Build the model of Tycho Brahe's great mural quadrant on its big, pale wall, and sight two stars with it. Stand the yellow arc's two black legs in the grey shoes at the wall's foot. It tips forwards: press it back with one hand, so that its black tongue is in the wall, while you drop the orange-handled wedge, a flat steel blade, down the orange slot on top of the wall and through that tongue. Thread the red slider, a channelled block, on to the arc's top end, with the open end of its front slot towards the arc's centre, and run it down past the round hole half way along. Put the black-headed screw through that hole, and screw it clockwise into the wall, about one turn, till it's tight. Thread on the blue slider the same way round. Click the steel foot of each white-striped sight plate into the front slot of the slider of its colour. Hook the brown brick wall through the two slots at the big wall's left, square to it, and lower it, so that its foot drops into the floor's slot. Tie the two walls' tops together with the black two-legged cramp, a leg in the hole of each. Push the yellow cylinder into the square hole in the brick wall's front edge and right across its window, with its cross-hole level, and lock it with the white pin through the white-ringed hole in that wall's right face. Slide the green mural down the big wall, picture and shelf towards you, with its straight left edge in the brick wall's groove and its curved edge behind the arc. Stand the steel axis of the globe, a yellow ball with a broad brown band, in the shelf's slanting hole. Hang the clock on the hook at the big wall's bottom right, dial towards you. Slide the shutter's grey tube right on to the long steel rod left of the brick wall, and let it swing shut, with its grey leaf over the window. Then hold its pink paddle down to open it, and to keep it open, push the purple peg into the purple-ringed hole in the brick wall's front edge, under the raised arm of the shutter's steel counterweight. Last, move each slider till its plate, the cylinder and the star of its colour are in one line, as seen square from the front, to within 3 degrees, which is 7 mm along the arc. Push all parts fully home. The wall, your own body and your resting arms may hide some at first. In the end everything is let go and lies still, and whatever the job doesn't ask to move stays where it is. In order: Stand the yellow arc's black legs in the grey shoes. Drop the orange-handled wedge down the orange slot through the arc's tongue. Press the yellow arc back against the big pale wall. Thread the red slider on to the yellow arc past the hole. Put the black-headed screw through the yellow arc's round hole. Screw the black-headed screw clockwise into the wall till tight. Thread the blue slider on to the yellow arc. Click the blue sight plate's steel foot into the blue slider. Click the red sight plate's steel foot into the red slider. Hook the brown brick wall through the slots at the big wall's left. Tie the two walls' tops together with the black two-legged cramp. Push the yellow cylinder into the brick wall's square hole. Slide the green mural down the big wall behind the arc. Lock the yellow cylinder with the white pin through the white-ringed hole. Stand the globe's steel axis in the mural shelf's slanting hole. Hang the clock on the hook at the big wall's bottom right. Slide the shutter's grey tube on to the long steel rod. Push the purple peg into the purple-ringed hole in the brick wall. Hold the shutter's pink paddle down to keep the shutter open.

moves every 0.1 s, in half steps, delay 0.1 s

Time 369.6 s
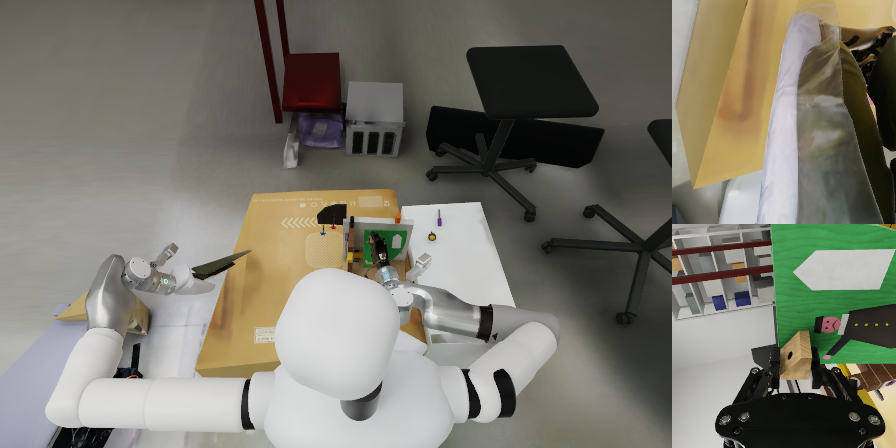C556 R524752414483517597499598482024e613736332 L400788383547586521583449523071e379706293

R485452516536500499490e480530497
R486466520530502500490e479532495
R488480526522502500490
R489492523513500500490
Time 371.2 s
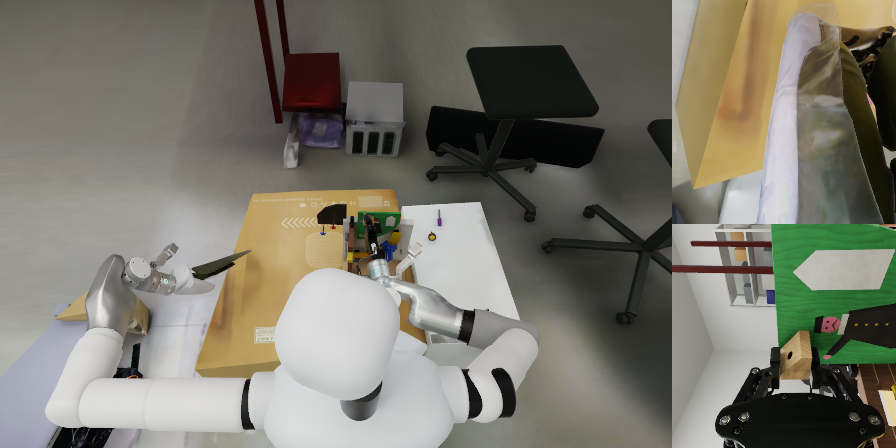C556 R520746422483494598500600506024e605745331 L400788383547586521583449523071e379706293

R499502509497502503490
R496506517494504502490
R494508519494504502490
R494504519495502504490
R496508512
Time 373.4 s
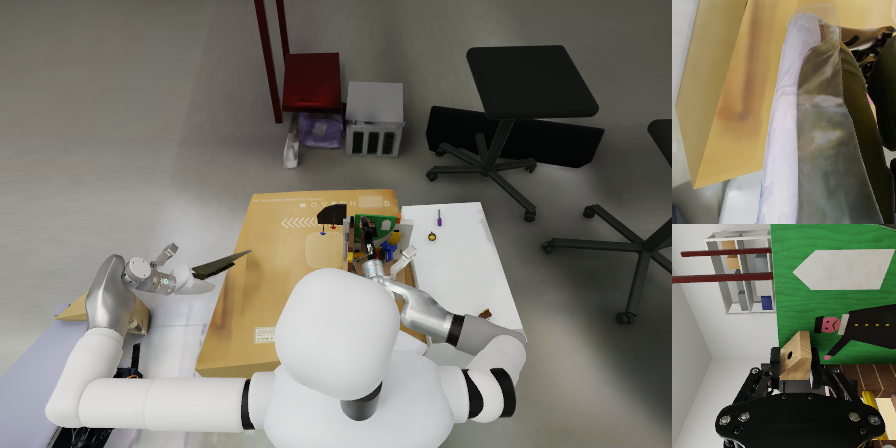C556 R518757427486497599495600503024e600751329 L400788383547586521583449523071e379706293

R497528499
R497528499
R497528499
R497526499
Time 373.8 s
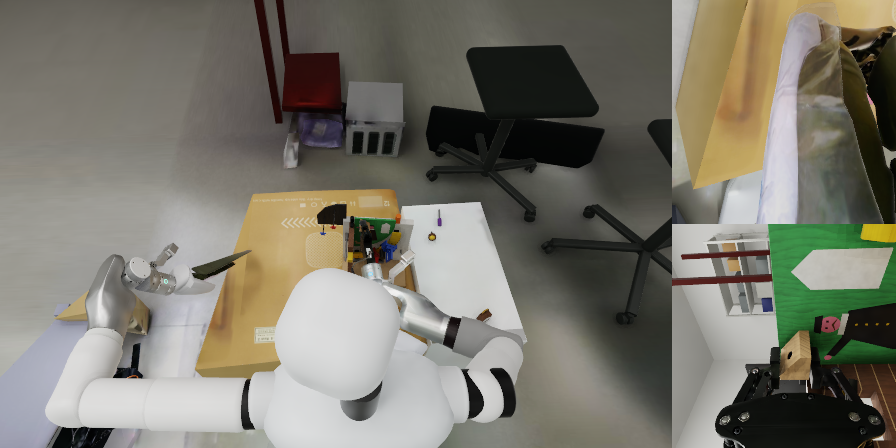C556 R517762427487497599495600503024e598753328 L400788383547586521583449523071e379706293

R497516499
R497514499
R497516499499500498490
R497514499
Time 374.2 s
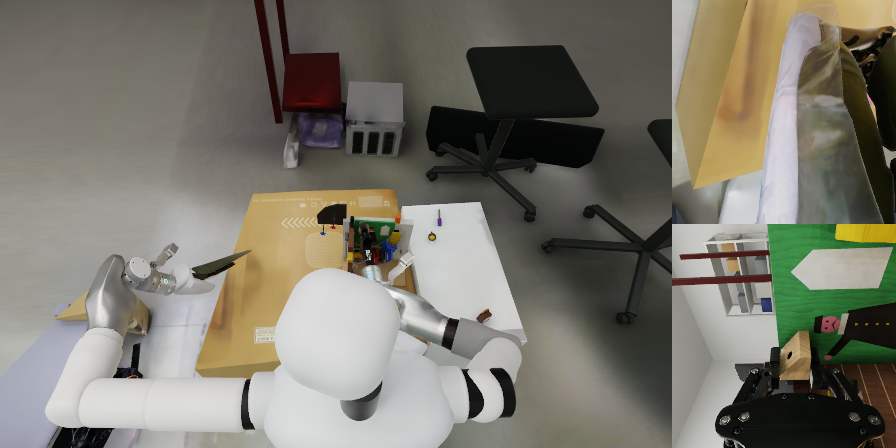C556 R517765427487497599496600503024e597754328 L400788383547586521583449523071e379706293

R497512499
R497512499
R499512498
R499512498e496508491
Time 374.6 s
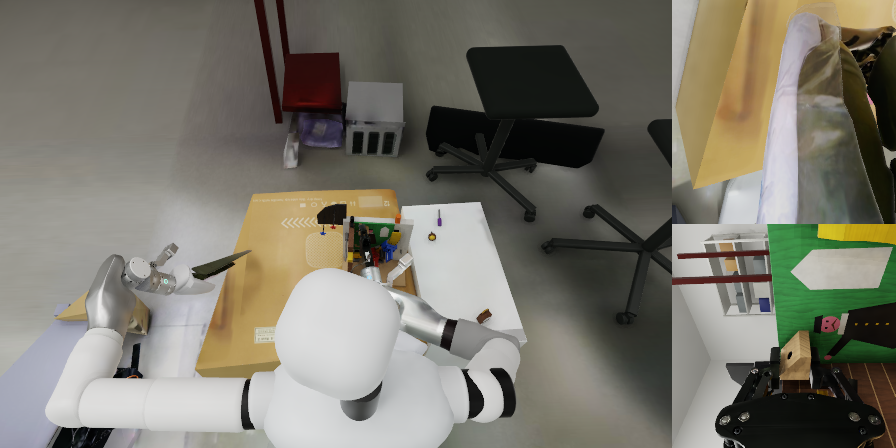C556 R517767427487497599496600502024e597754327 L400788383547586521583449523071e379706293

R499514498499500498490
R499512498
R497504499
hold
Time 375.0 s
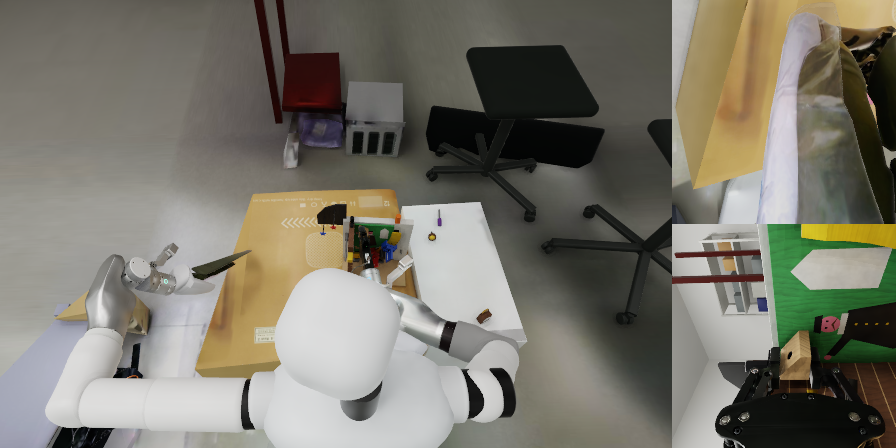C556 R517768427487497599497600502024e596755326 L400788383547586521583449523071e379706293

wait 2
R500502500500500500515
R500502500500498500515
R500500500500500500513
hold
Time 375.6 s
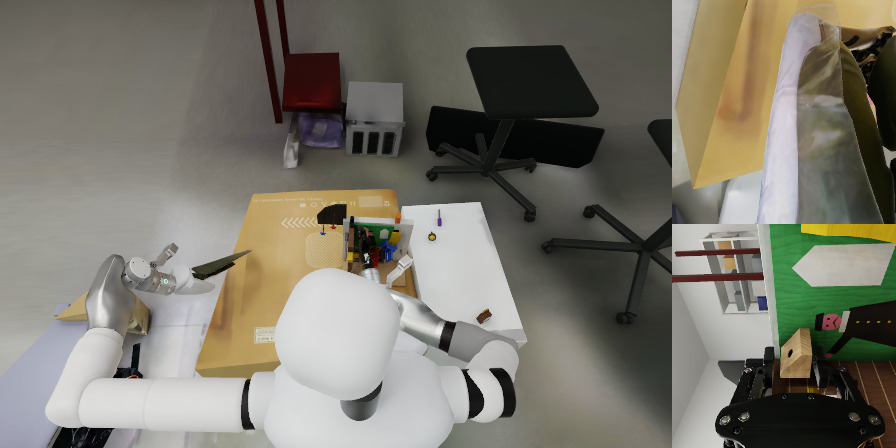C556 R516768427486497599497600502037e596755326 L400788383547586521583449523071e379706293

hold
hold
hold
R506502470
R510502441
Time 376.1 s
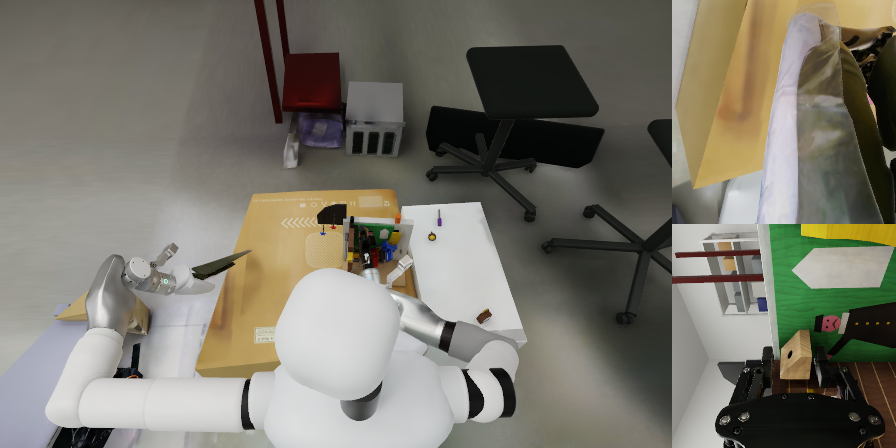C556 R517768425487497599496600503037e598755325 L400788383547586521583449523071e379706293

R525514431500496489500
R539520438501494480500
R532518467501498485500
R536520471502496482500
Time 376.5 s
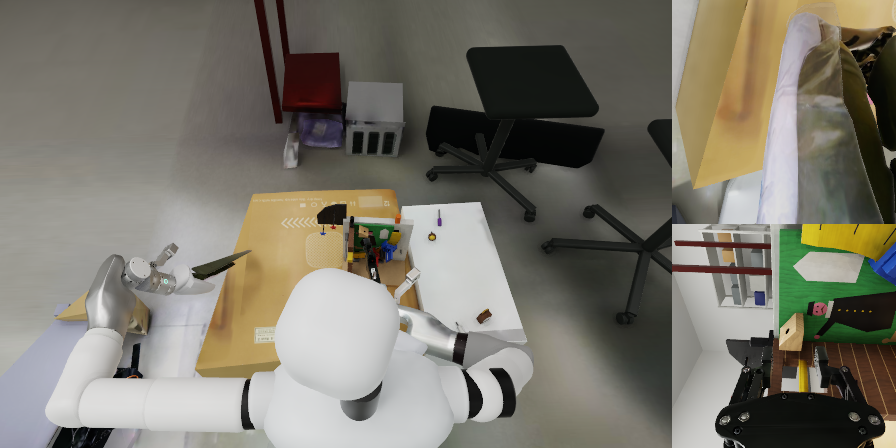C556 R522770414484497599505600504037e605753319 L400788383547586521583449523071e379706293

R546520464503494473500e549476465
R548526467501496474500e546478464
R548522467502496476500
R552522463504492471500
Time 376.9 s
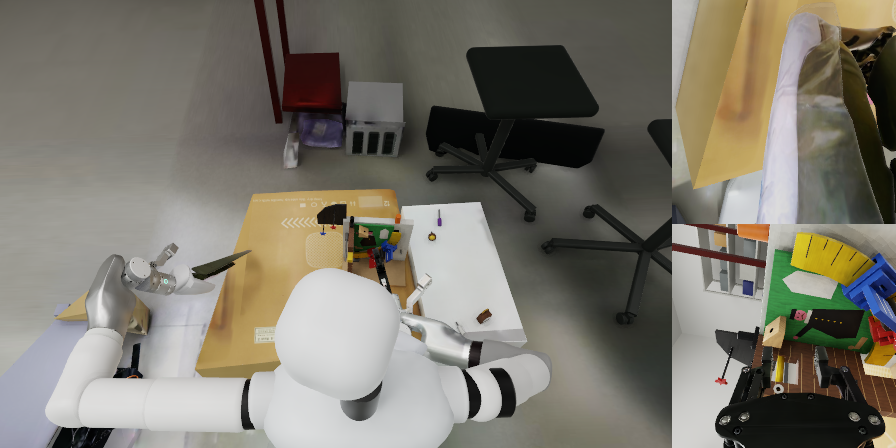C556 R530773407480497598522597507037e613748314 L400788383547586521583449523071e379706293

R547524465502494476500
R547524465502494476500
R551524460502492471500
R548526467501496474500
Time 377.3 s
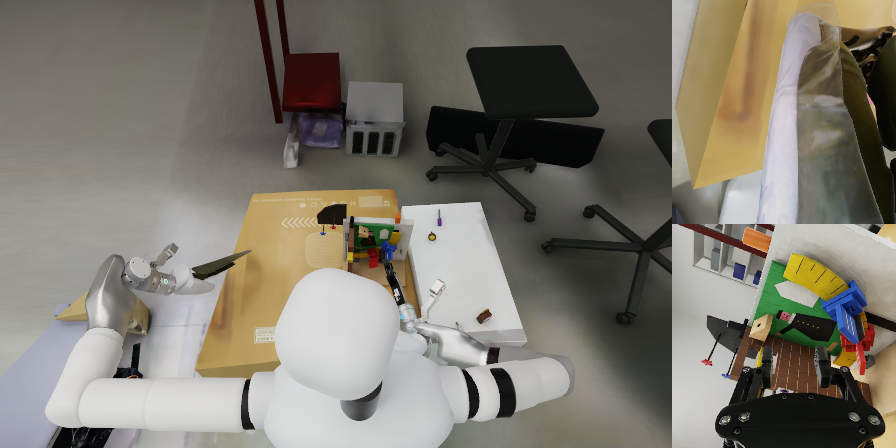C556 R539778400474499597539591511037e621741310 L400788383547586521583449523071e379706293

R547524465501496474500
R551524460504492471500
R547524465502494476500
R548524467502496476500
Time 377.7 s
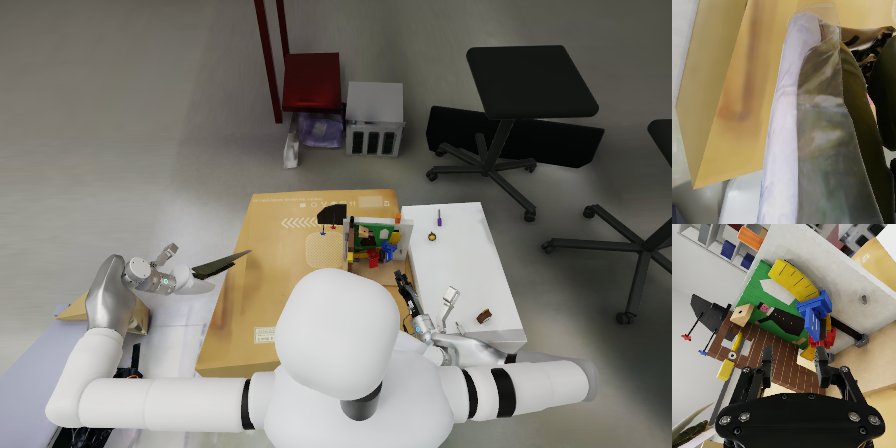C556 R548782393471502596554583515037e627733306 L400788383547586521583449523071e379706293

R554526461503494469500
R547524465501494474500
R549524467501494474500
R554526461502494471500
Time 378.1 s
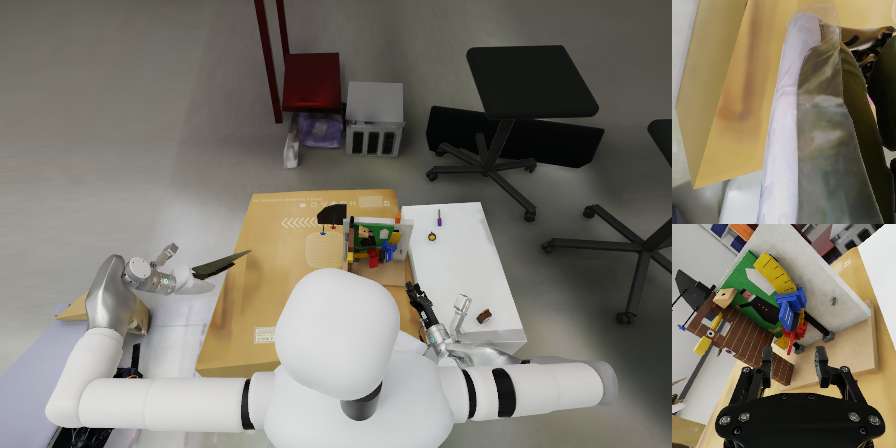C556 R556786386467505594567571520037e631726302 L400788383547586521583449523071e379706293

R549526467502496476500
R547524465502494476500
R554524461503492469500
R551524466501496474500
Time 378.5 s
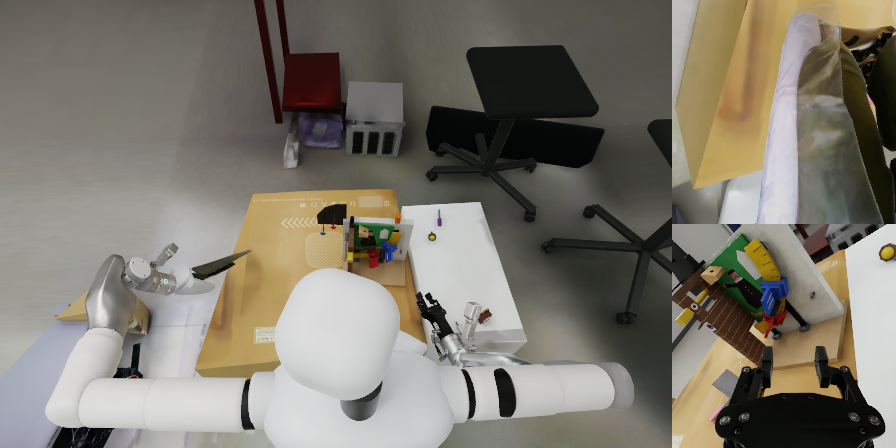C556 R566790379464509593579556525037e633720300 L400788383547586521583449523071e379706293

R549524467502496476496
R553526459502494471500
R549524465501494474500
R547522465501494474500
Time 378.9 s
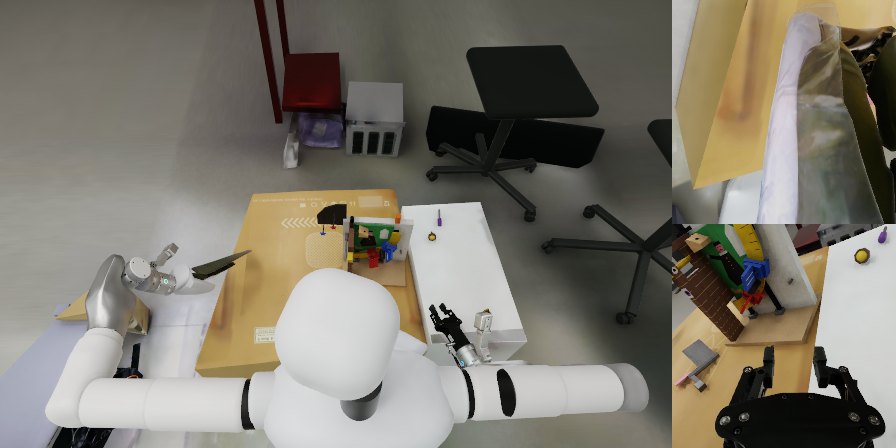C556 R575795372462514591586541530034e635715298 L400788383547586521583449523071e379706293

R554524461504494471500
R549522465502496476500
R547522465502494476500
R547522465503494473500
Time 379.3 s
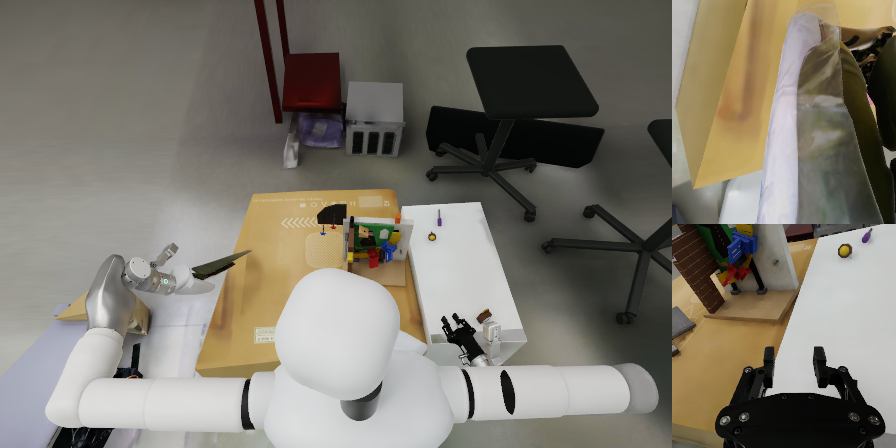C556 R583798365461518590591524535034e636712296 L400788383547586521583449523071e379706293

R547524465501496474500
R526512479500498487500
R523510483500498489500
R523510483501496487500
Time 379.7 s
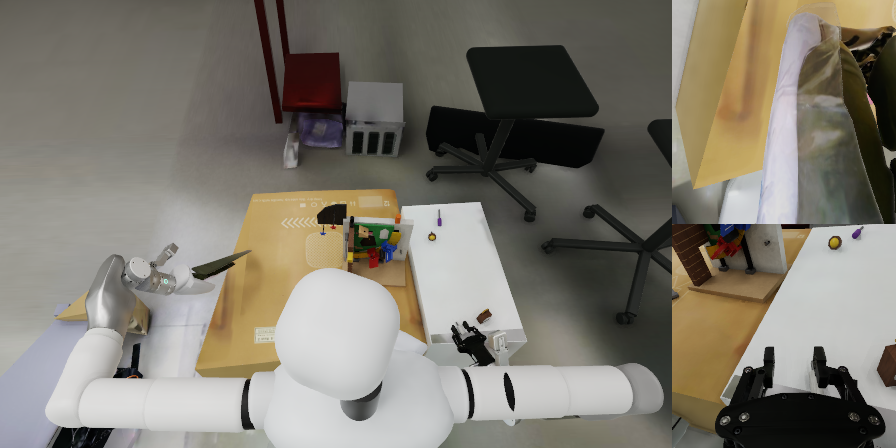C556 R590801361461522590592512537034e636710296 L400788383547586521583449523071e379706293

R525512480500496487500
R520508486501498491500
R519508487499500492500
R513506489500498494500
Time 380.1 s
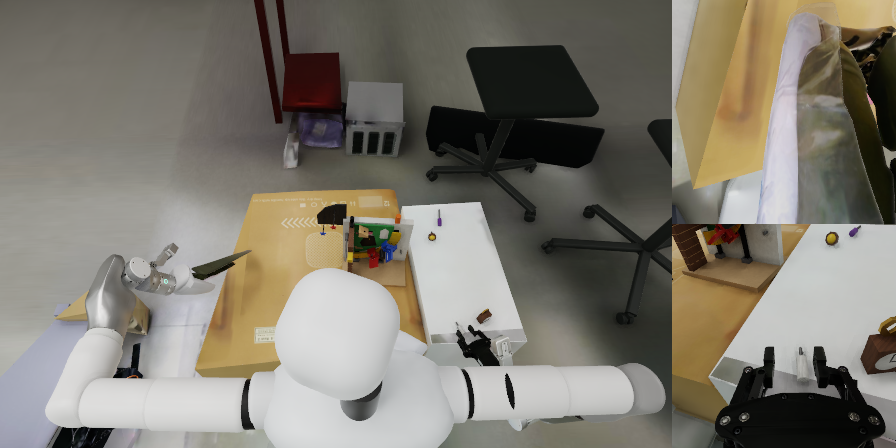C556 R593803358461524589592505539034e636709295 L400788383547586521583449523071e379706293

R513506489500498494500
R514506491500500494500
R514506491500500494500
R512504491
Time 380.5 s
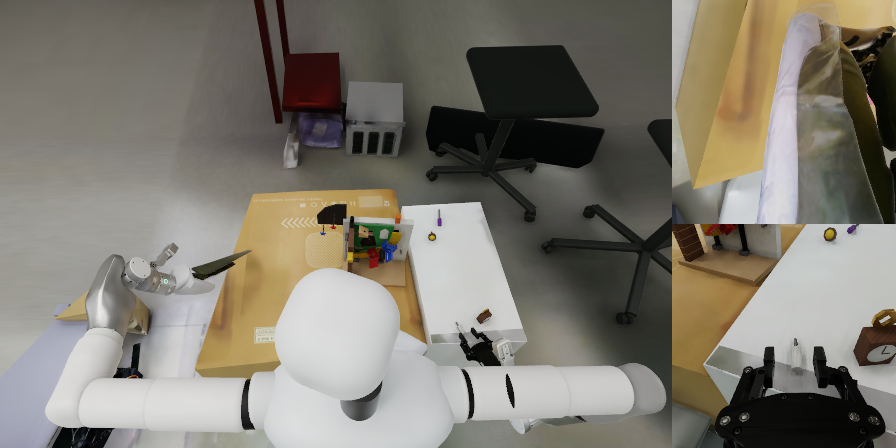C556 R595804356461525589592502539034e636709295 L400788383547586521583449523071e379706293

R509504495
R505502496
R503500497
hold
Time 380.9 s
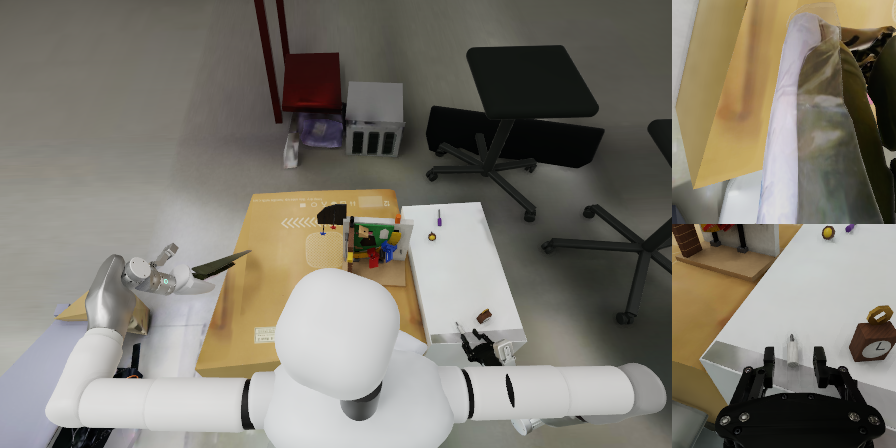C556 R596804356462525589592501539034e636710295 L400788383547586521583449523071e379706293

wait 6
R495512510499498498500
R491520521
R489516523
R491510522
R492510520
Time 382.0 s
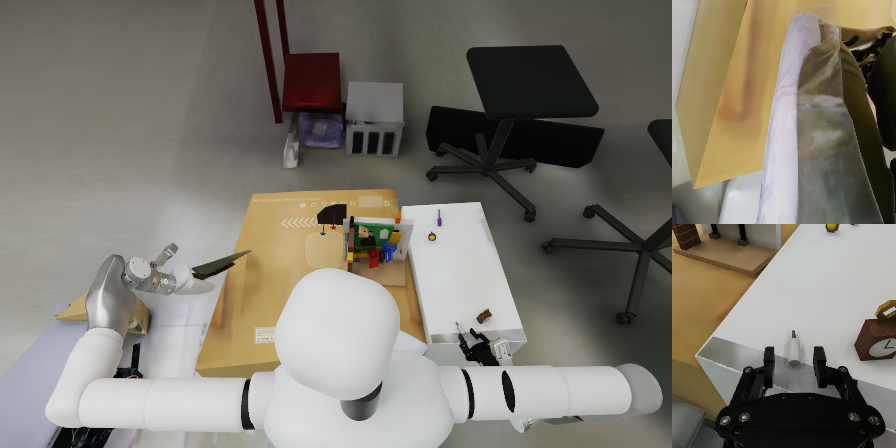C556 R595808358461527588591500540034e636712296 L400788383547586521583449523071e379706293

R494508519
R496508517
R497504516
R497504514
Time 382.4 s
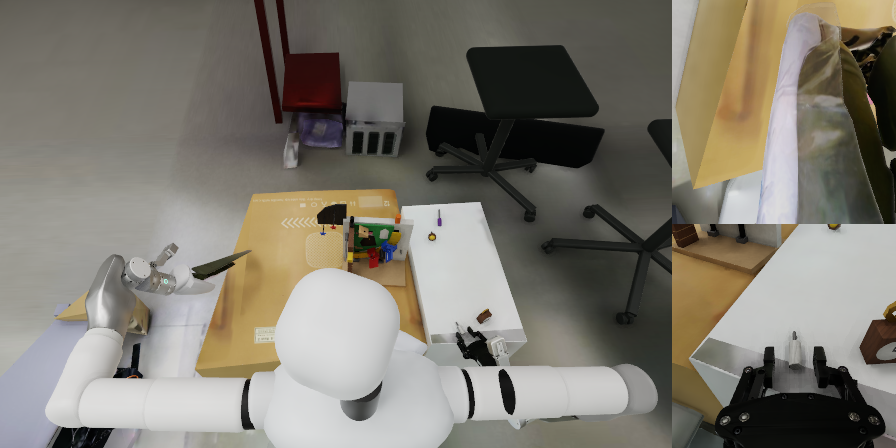C556 R594810360461527588591500541034e635714296 L400788383547586521583449523071e379706293

R497506516
R496508517
R497504514
R499500509
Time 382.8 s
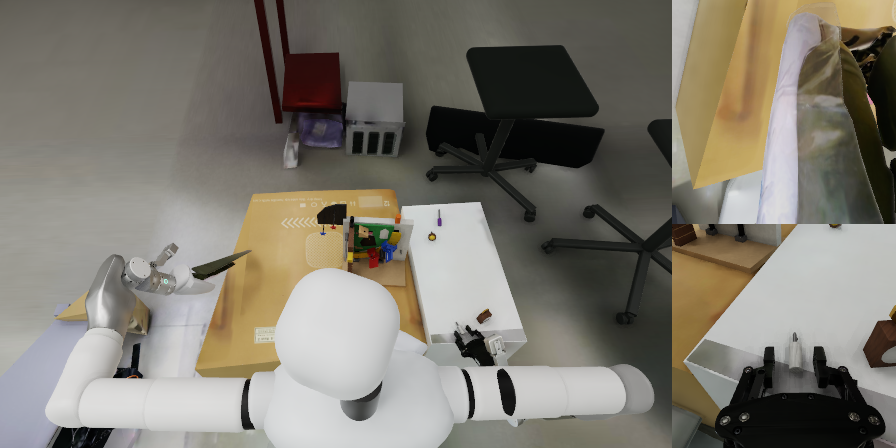C556 R593811361461527588591500541034e635715296 L400788383547586521583449523071e379706293

R501498508
R501498508502500499466
R501498508502500499466
R500498506502500499478
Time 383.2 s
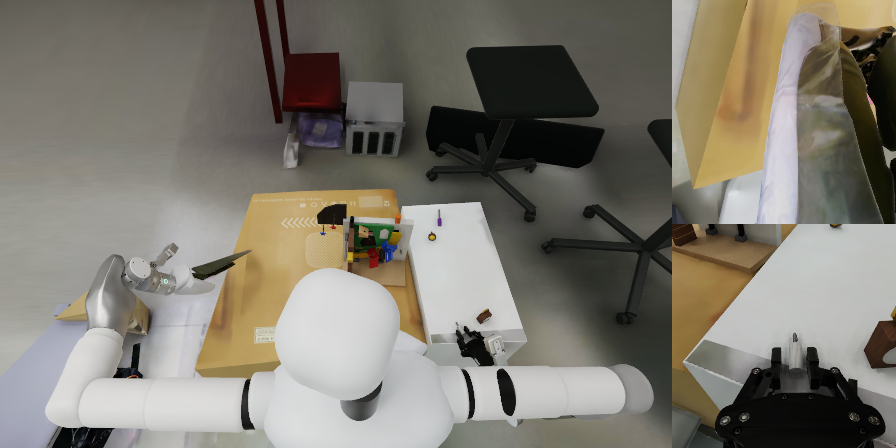C556 R593811362461527588591500541011e635716297 L400788383547586521583449523071e379706293

R498498507503500501490
R498498507503502501490
R500498506502502499490
R500498506
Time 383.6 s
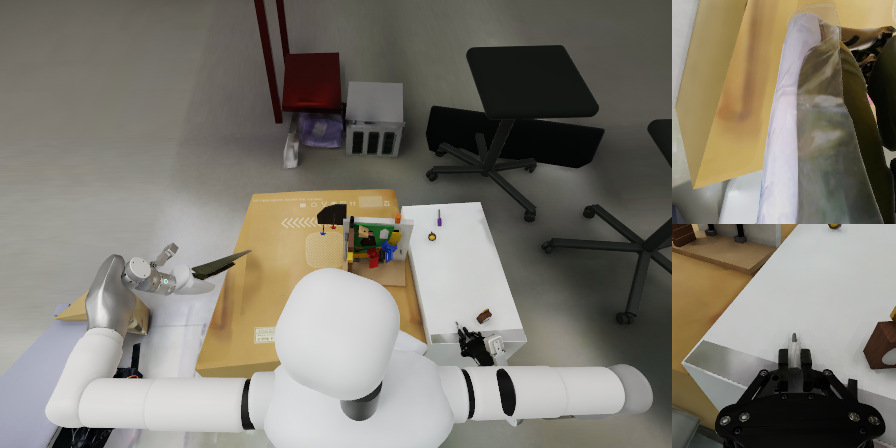C556 R593811362461526588592500540011e635716297 L400788383547586521583449523071e379706293

R500498504
R500498504
R500498504
R500498504
R500498504
R500500504
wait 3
R492476501506494500490
R484452497511490502490
R467452514510482503490
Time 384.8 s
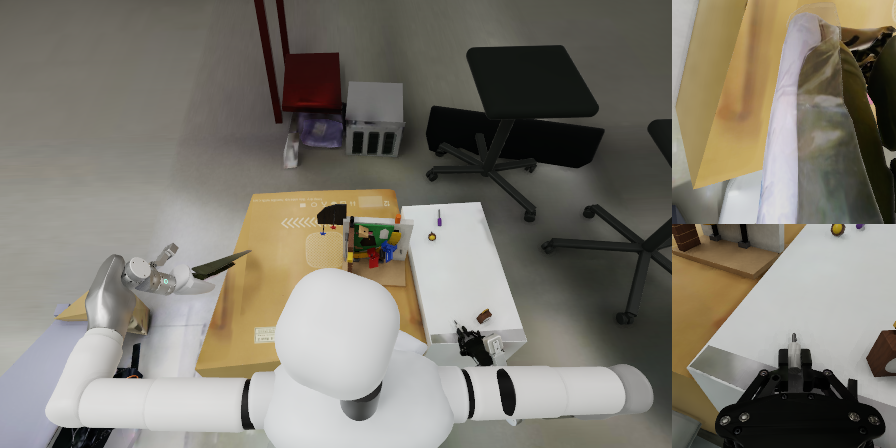C556 R591807362458522588590499543011e635715297 L400788383547586521583449523071e379706293

R452466531503476501490
R459472534503480501490
R461474534503480501490
R450478538501476502490
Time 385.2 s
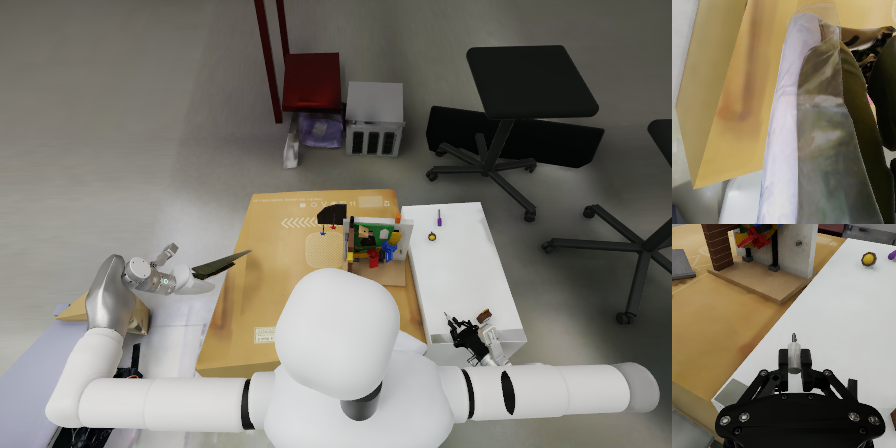C556 R582802367444521580582500557011e636712297 L400788383547586521583449523071e379706293

R455476540503478503490
R455476538503478503490
R449480540501474502490
R452478542501476502490
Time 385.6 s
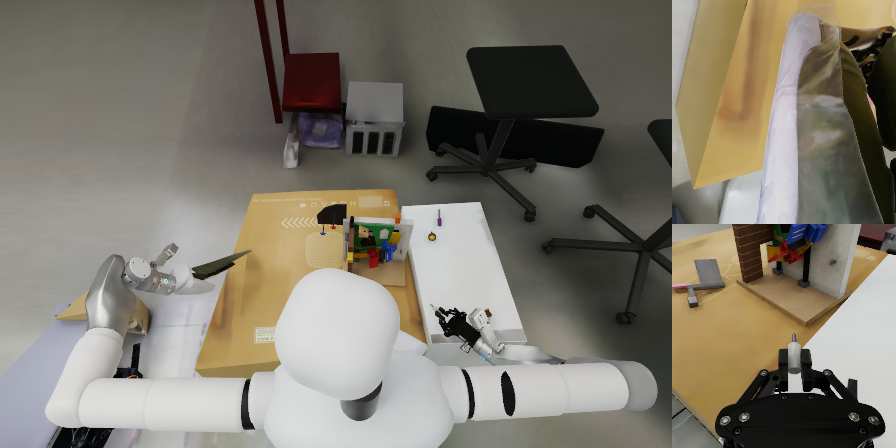C556 R571798374430520569571502571011e635713299 L400788383547586521583449523071e379706293

R452476542503478501490
R447474541501476502490
R447474541501476502490
R450472542503476501490
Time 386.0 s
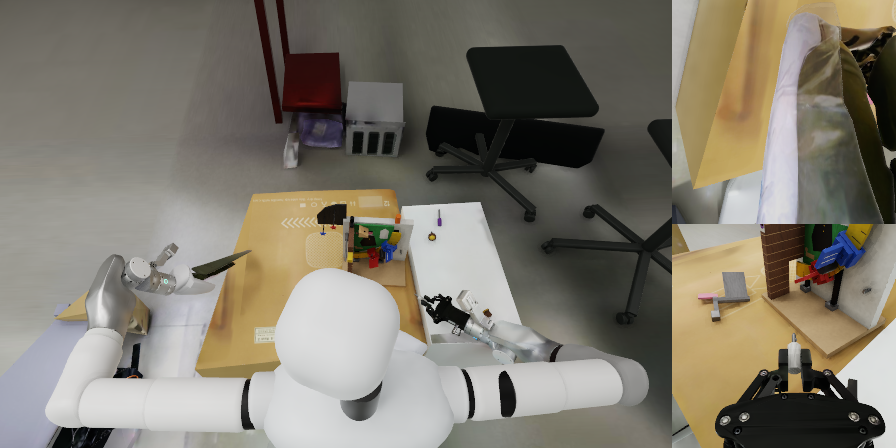C556 R561794382419519556558503582011e634716303 L400788383547586521583449523071e379706293

R445472542502474499490
R452472542504478499490
R451468540504478499490
R446470539502476499490
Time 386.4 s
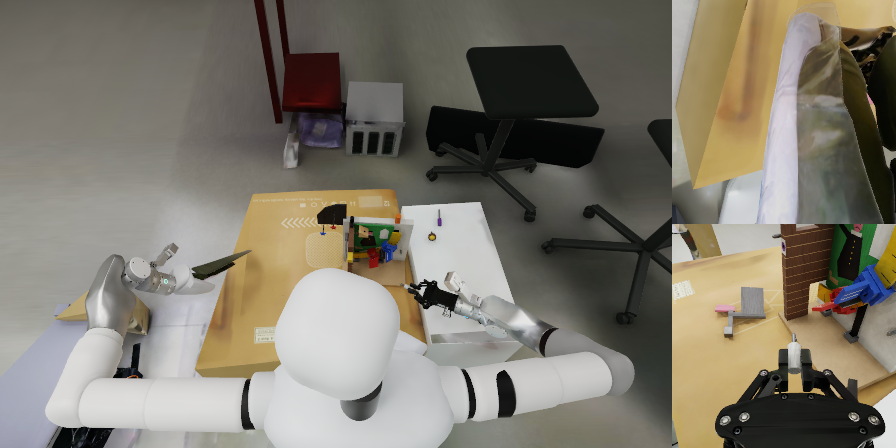C556 R551789389411520541542503591011e632720309 L400788383547586521583449523071e379706293

R453468539502480499490
R452468537501480497490
R450466538500478496490
R454464536503480497490
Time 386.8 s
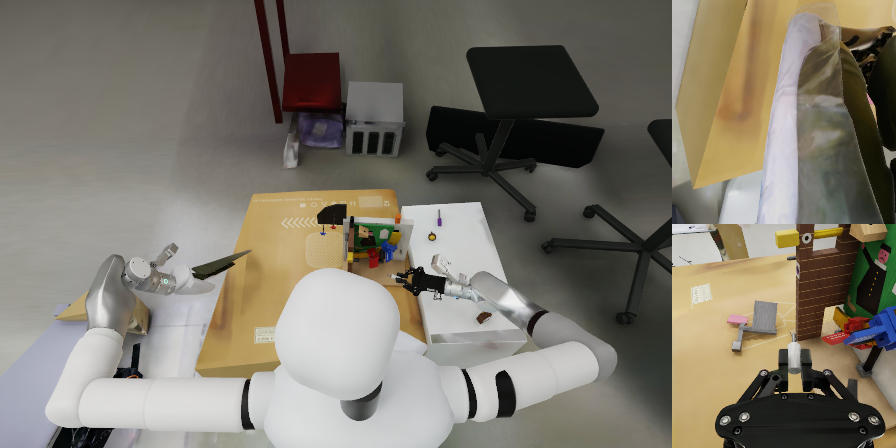C556 R541783396406522526527503596011e628723318 L400788383547586521583449523071e379706293

R454464536503480497490
R450466538502478495490
R447462541503478497490
R469476525503488497490
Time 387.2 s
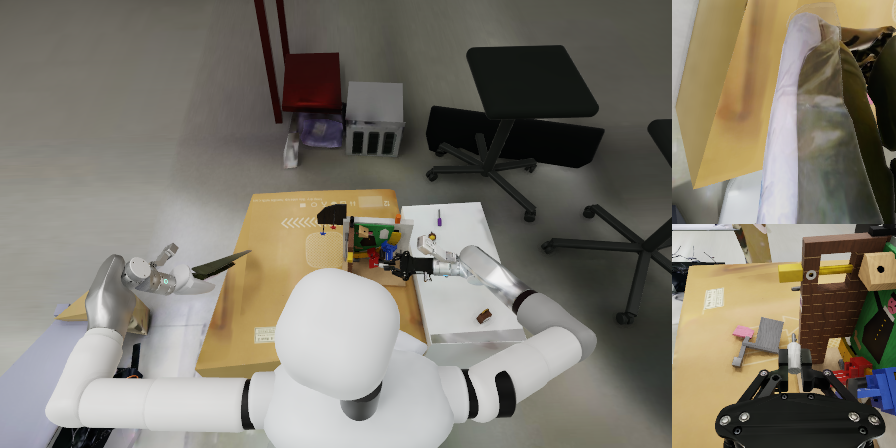C556 R532776402404525512512502599011e622725327 L400788383547586521583449523071e379706293

R474482521503490497490
R473484519499488498490
R467482521502490499490
R472488517501492497490e477482536
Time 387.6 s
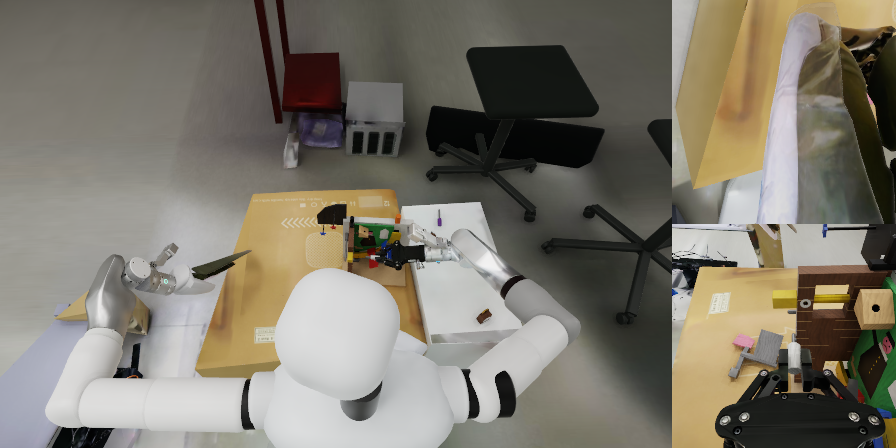C556 R526773406404526505506501600011e617725335 L400788383547586521583449523071e379706293

R482494509499494498490e485478529
R486496507
R488502507
R487500505
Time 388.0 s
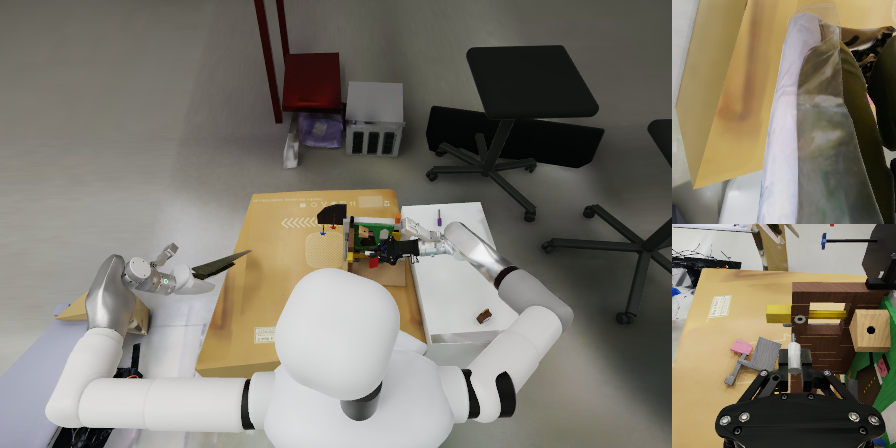C556 R523772408404526503503501600010e614723339 L400788383547586521583449523071e379706293

R487500505
R489500504e493486515
R489502504e491482516
R491502505
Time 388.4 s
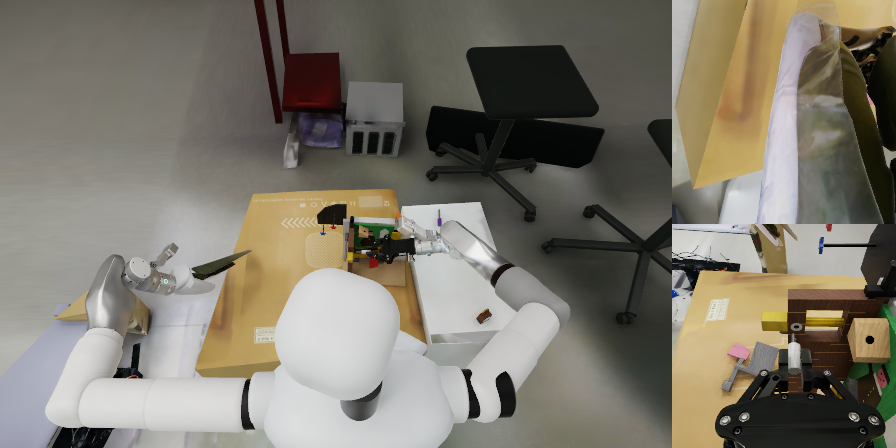C556 R521771409404526503503501600010e613722341 L400788383547586521583449523071e379706293

R494502502
hold
hold
hold
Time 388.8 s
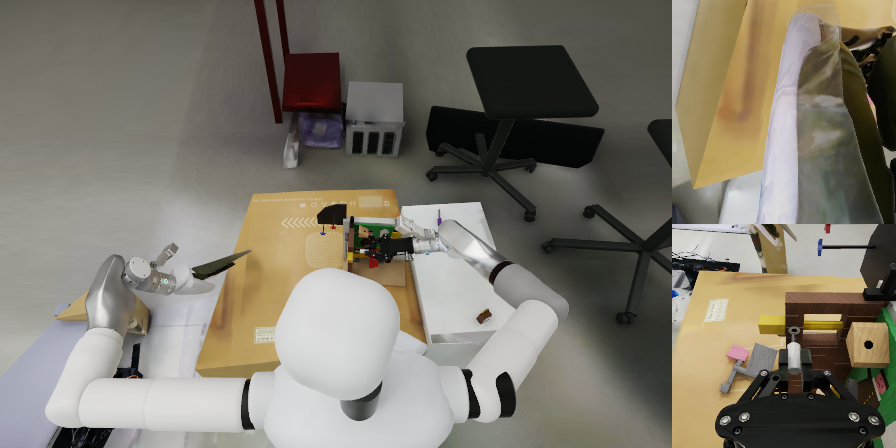C556 R520772410404526503503501600010e612721342 L400788383547586521583449523071e379706293

R498502501
R494502502503502501490
R490502502
R490502495
R489502498
R486502497
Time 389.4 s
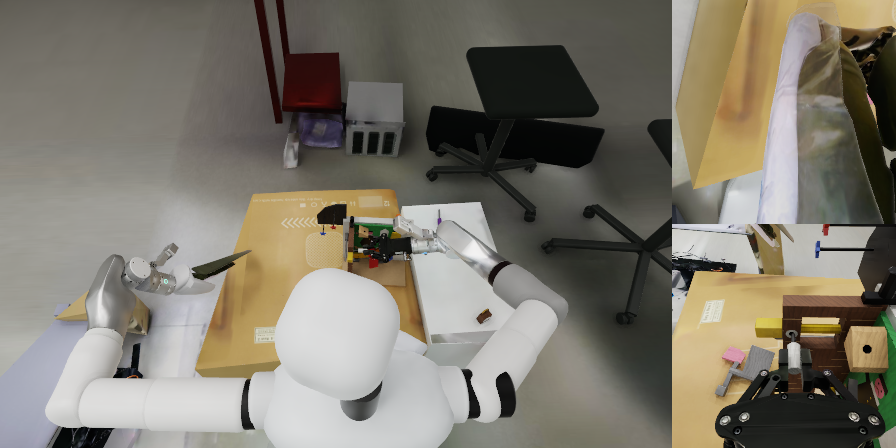C556 R518772410404526504504500600010e612721342 L400788383547586521583449523071e379706293

R490502497e496490508
R496500500e498488507
hold
hold
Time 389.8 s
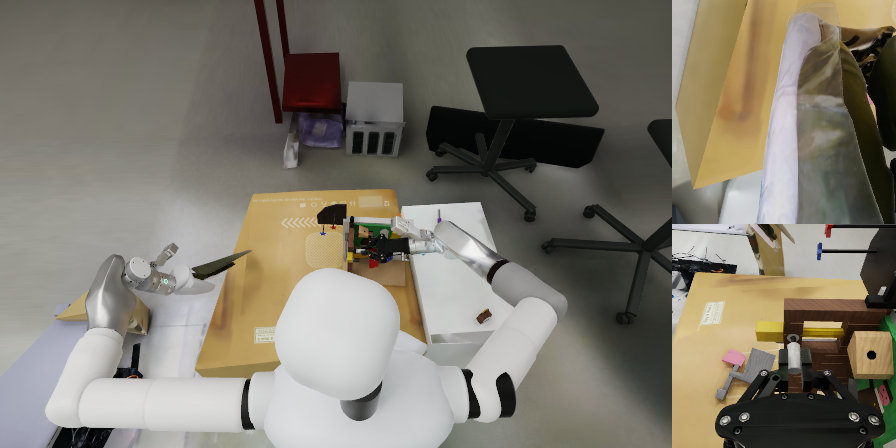C556 R517772410404526504504500600010e612720343 L400788383547586521583449523071e379706293

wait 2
R496500500
R491500499
R491500499
R489500500
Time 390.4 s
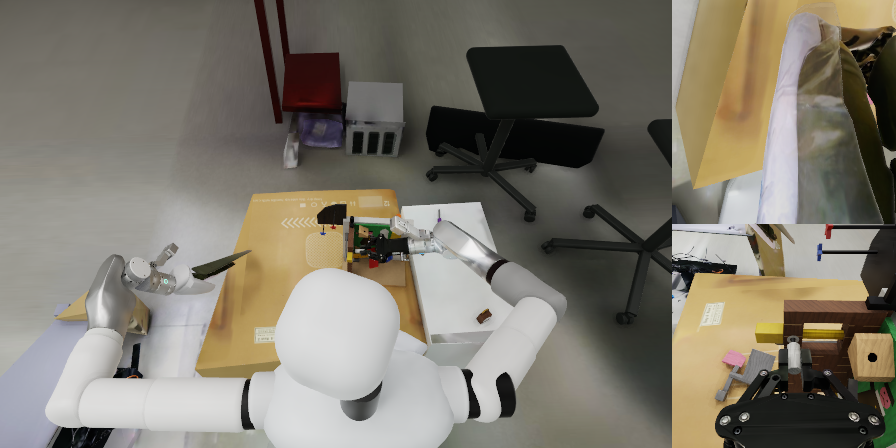C556 R516772410403526504504500600011e611720343 L400788383547586521583449523071e379706293

R487500500
R489500500
R496500500
hold
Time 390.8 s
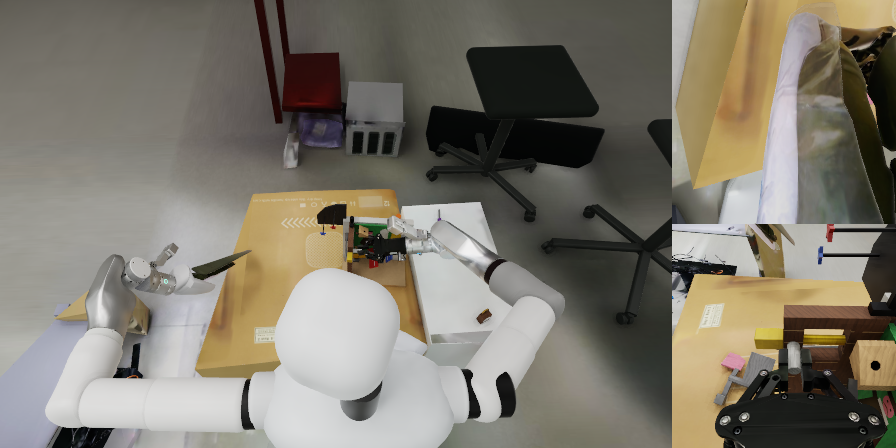C556 R514772410403526504504500600011e611720344 L400788383547586521583449523071e379706293

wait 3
R497500499500502500516
R497500499500502500516
R499498498499500503513
hold
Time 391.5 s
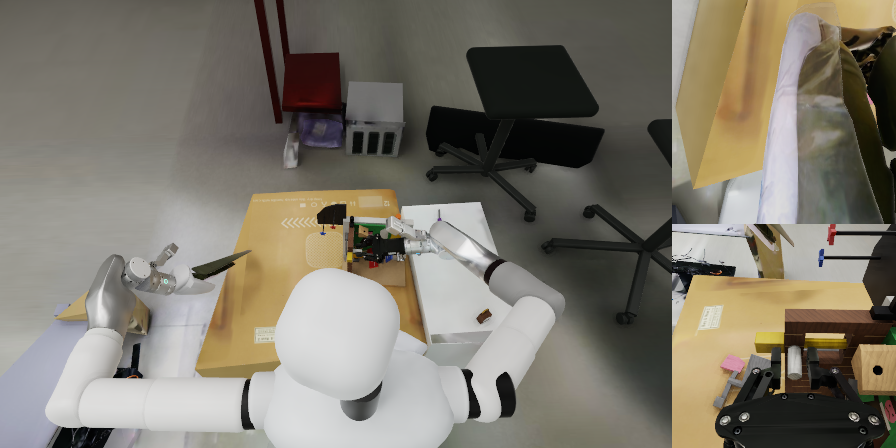C556 R514771410403525505505500600025e611720344 L400788383547586521583449523071e379706293

R504504500
R502504499
R502504499
R525498497
R546492498499498498500
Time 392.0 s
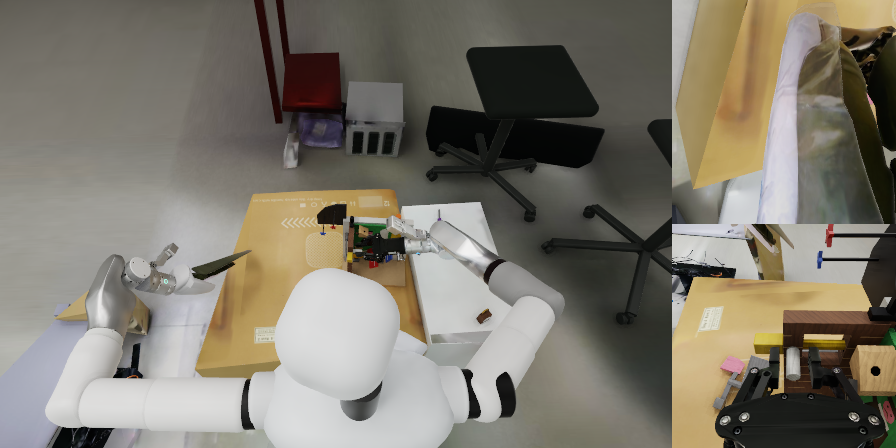C556 R514771410403525504504500600025e612720343 L400788383547586521583449523071e379706293

R565490501501504497500
R569486506501508497500
R576488504499514496500
R578486503497522497500
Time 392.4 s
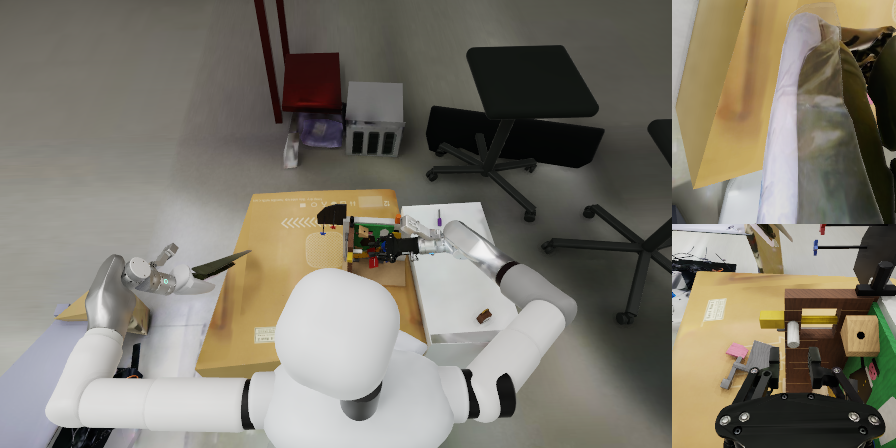C556 R527769410404527508508500600025e617717339 L400788383547586521583449523071e379706293

R554492501497516499500e533472468
R551496498497514499500e527474471
R556492501499518496500
R561496503497520497500
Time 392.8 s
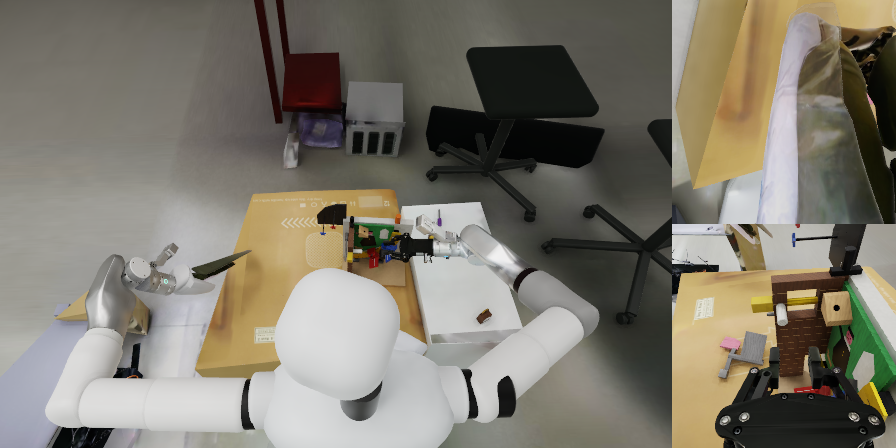C556 R537767410406528520521502598025e623713332 L400788383547586521583449523071e379706293

R550500503497518499500
R543506505497520497500
R543510507497522497500
R543514507495524498500
